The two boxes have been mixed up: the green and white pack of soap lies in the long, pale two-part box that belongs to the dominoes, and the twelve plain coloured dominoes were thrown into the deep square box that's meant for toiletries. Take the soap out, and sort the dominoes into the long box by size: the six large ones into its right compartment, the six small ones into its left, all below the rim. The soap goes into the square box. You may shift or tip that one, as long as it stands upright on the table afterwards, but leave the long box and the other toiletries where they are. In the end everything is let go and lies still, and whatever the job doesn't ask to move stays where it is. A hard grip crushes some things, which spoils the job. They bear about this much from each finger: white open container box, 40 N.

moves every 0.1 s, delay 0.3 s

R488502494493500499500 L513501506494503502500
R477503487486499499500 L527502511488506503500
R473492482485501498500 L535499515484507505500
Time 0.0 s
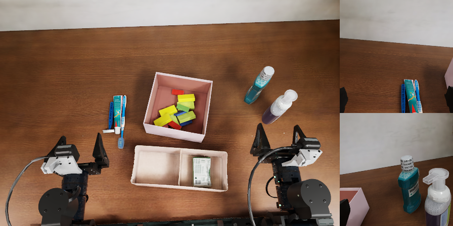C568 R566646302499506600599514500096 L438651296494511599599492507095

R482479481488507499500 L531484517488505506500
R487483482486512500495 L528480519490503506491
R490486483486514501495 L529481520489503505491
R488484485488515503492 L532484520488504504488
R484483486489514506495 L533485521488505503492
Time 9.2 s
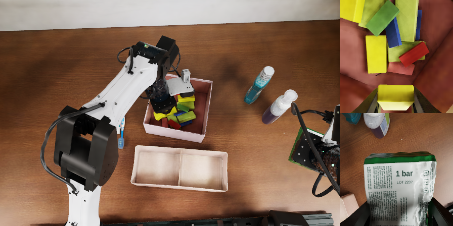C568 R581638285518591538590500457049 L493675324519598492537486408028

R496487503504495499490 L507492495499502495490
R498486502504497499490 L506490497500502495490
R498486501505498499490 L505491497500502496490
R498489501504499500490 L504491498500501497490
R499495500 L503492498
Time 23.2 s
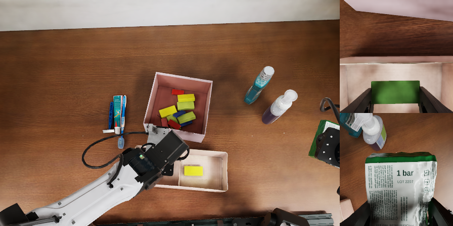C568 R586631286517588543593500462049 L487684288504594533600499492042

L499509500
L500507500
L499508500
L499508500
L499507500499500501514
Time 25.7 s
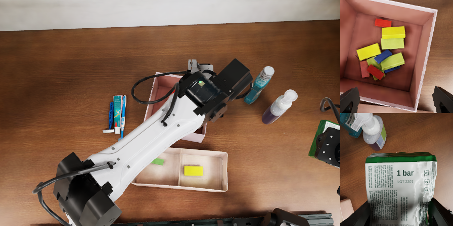C568 R586631286517588543593500462049 L513651319496590544600503503071

L499496503
L499498501
L500500501
hold
hold
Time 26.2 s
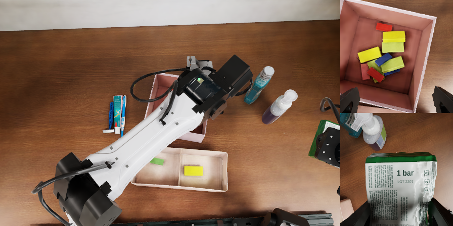C568 R586631286517588543593500462049 L513649321496589545600502505071

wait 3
L495508509
L490518519
L486529524
L484540520496502503500
L487546515493503502500
L491547513492504499500
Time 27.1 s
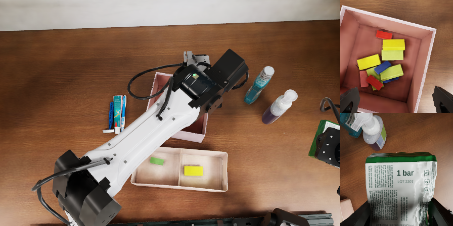C568 R586631286517588543593500462049 L511649326498588548600499507071

L494547511492504497500
L496548509491504496500
L500550506490504496500
L503551505490503496500
L508551502490503495500
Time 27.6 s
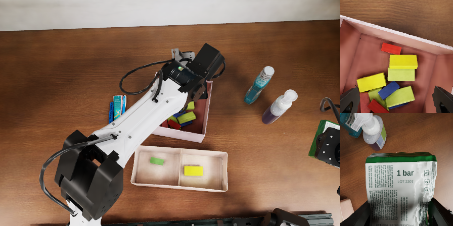C568 R586631286517588543593500462049 L506662336497589546600498510071

L512550500491503495500
L515548496493503496500
L516546494495503497500
L511533492496503498500
L506523489495502499500
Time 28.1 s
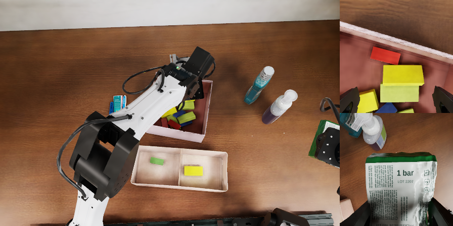C568 R586631286517588543593500462049 L507679342502592539599493510071

L504514489496502499500
L505510490497502499500
L505511490497502499500
L505511490497502499500
L504510490497502499500
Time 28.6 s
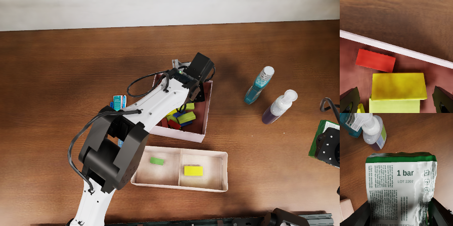C568 R586631286517588543593500462049 L509688344504593538599492510071

L504507492
L504508495
L503509498
L501510499
L500509499
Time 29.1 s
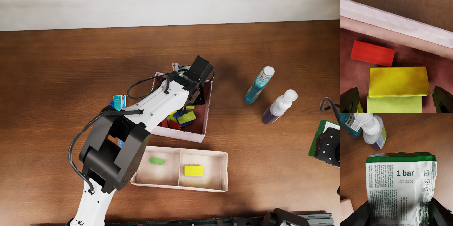C568 R586631286517588543593500462049 L509691342505593535599491509071

L500505499500500501472
L500502499500500501472
L500501500500500501486
L499501500500500501486
L501477503500500501486
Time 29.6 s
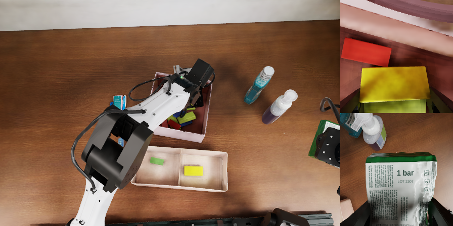C568 R586631286517588543593500462049 L510693341506594535599491508058

L503453505
L507434498501503501490
L511423493504507501490
L512421479504512503490
L512431490507510500490
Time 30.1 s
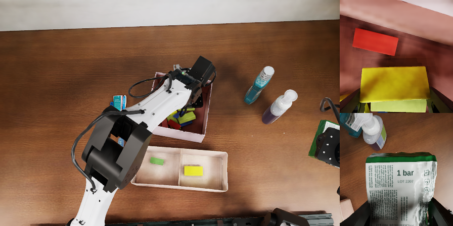C568 R586631286517588543593500462049 L509689339502596530600496508058

L513427489509512500490
L505443495508508500490
L502456500508506499490
L501464507508503498490
L498468508507501498490
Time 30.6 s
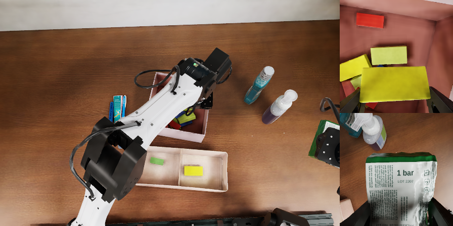C568 R586631286517588543593500462049 L513673330499597524600502496058

L499468508508501498490
L498470508507501498490
L498473506506501498490
L499480505505500498490
L498490503
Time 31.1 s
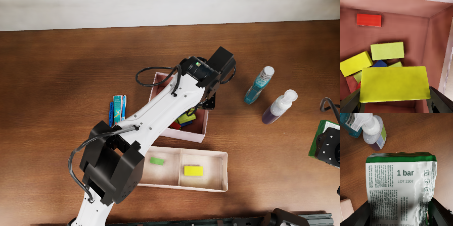C568 R586631286517588543593500462049 L514669329499596526600503493058

L498499501
L499503501
L500503500
L500503500
L500503500
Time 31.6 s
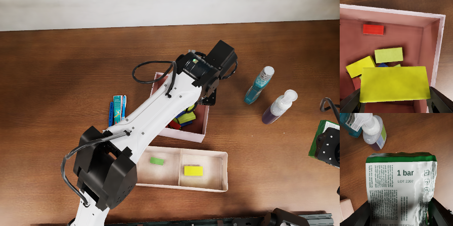C568 R586631286517588543593500462049 L514662330501595532600501492058

L500503500
L501503500
L501503500
L501503500
L500503500
L500503500
L500503500
L500503500
L500503500
L500502500
L501503499
L503503485
L505503471
L505504458
L507496452
L506492454502499498490
L504494456502498498490
L503500457502497499490
L503504456502497499490
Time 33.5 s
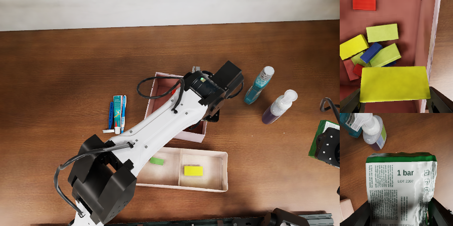C568 R586631286517588543593500462049 L516666318500596529599503490058

L502507456502497499490
L502507457502496499490
L501510460502496499490
L502513461502496499490
L500520465502496499490
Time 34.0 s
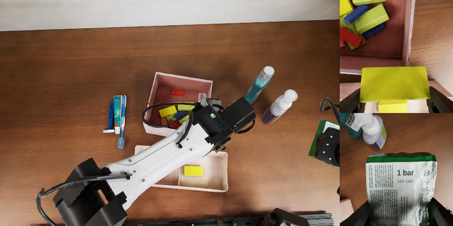C568 R586631286517588543593500462049 L519669300501595530599503489058

L500524468501496499490
L497530481501497500490
L496534491501497500490
L493539501
L490545504500498504490
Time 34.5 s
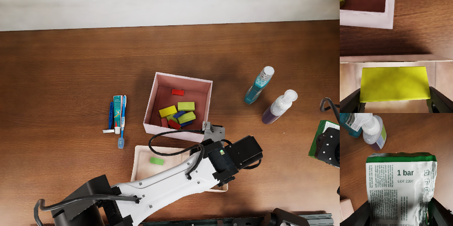C568 R586631286517588543593500462049 L522677286502595531599501490058

L487536502499499505490
L486523500499499505490
L488511500499499504490
L490509500500499503490
L490509500500499503490
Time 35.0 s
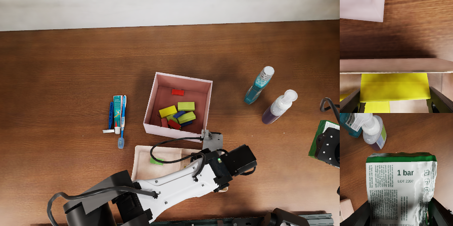C568 R586631286517588543593500462049 L524689286504595532600499491058

L489510500499499504490
L491508500499500503514
L494506500500500502510
L500482493500501502506
L506457487501501501500
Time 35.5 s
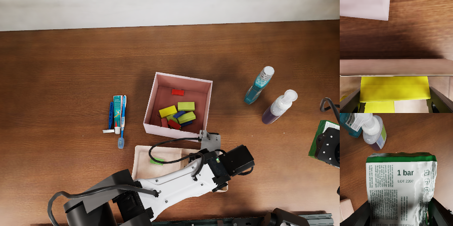C568 R586631286517588543593500462049 L522690286502595532600500492059

L508436500505502497500
L516420515511503490500
L509422535513503489500
L501432547513504492500
L492443556511504495495
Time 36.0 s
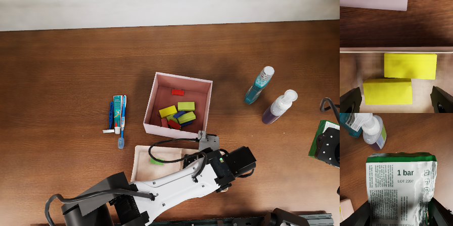C568 R586631286517588543593500462049 L518684284495595530599508491068

L489445556510506497495
L491443554508506497494
L492442553506506497500
L493445552504505497500
L494454552501505498500
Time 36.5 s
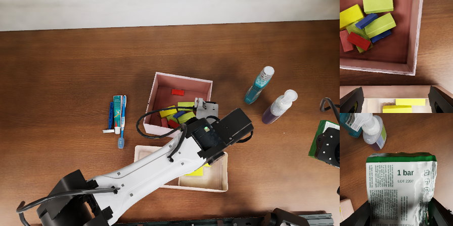C568 R586631286517588543593500462049 L516664303501591541600504491063

L499473532499506498500
L505485514499506497500
L508491499499505497500
L510491497499504497500
L510491498500503497500
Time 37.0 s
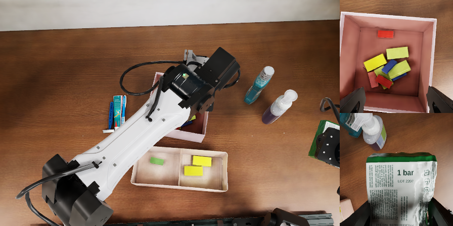C568 R586631286517588543593500462049 L509648324501589546599504491060

L510491498500503496500
L508493498500502497500
L506496498
L504497498
L502499498
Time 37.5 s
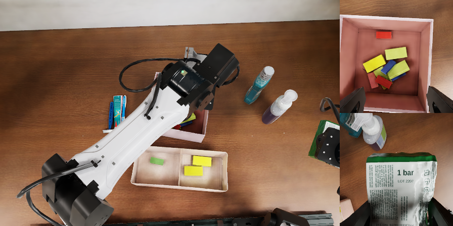C568 R586631286517588543593500462049 L510646324503589545599503488060

L501500498
hold
hold
hold
hold
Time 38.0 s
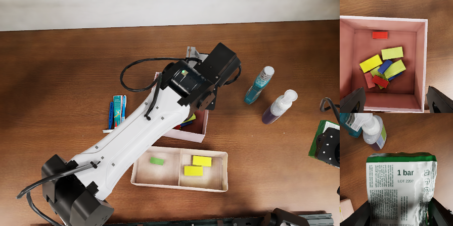C568 R586631286517588543593500462049 L512646324505589545599501487060

L494510508501500500500
L489520516502500500500
L485532519502500501500
L478538519501500502500
L478538519502500502500
L480538517502501502500
L482539516502501501500
L482541515
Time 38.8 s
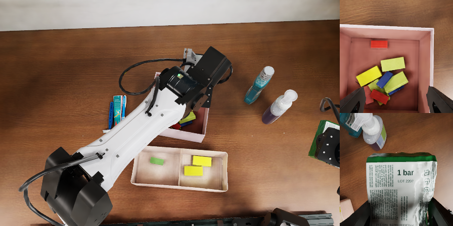C568 R586631286517588543593500462049 L510654330507587549599500486060

L483545514500500502500
L484549515500500503500
L485552514499501503500
L485551514499501503500
L486549515499500503500
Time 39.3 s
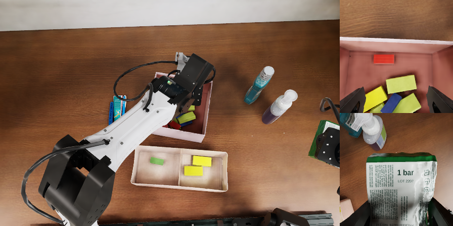C568 R586631286517588543593500462049 L507665338509583554599498485060

L488548516498500503500
L490548513497500503500
L490547512497500502500
L492531508
L492517504
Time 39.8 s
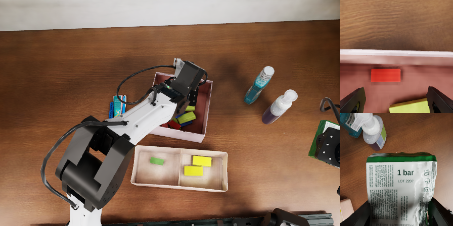C568 R586631286517588543593500462049 L506683346509582557599500484060

L493507503
L493505503
L493506502
L493506502
L493508500
